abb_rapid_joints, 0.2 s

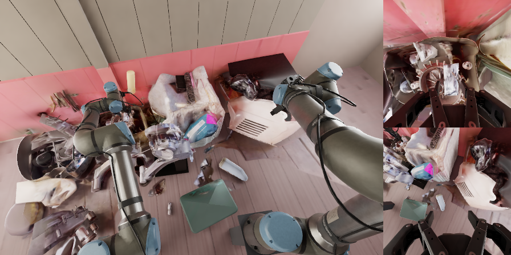R joints -106 -102 -106 -57 105 -43, 520 -524 632, 19 21 -96, 47 -88 -10, 88. L joints -76 -174 -31 -64 91 12, 889 384 257, 3 1 -100, 3 -100 0, 56. Camera 15 -6 1387, 52 -7 -85, -14 -99 0
T_ROB_R: MoveAbsJ [-106.3,-101.6,-106.0,-56.7,104.9,-43.2], vmax, fine, tool0;
T_ROB_R: g_MoveTo 87.6;
T_ROB_L: MoveAbsJ [-76.3,-174.1,-31.0,-64.2,91.0,11.6], vmax, fine, tool0;
T_ROB_L: g_MoveTo 56.5;

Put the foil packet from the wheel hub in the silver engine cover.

T_ROB_L: MoveAbsJ [-76.4,-174.3,-30.9,-64.2,91.0,11.5], vmax, fine, tool0;
T_ROB_L: g_MoveTo 57.3;
